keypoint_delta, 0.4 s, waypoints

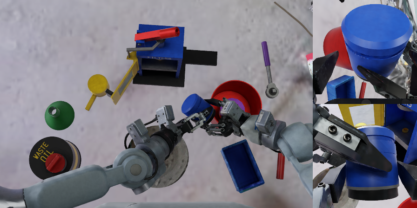R 123 1098 197, -76 54 36, 48 10 87, 66. L 126 1100 191, 62 55 55, 57 -81 16, 94. Camera 1329, 0 98 19, 100 0 0

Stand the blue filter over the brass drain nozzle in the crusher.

R500500500521505536481497464 L504503502460556489538445512
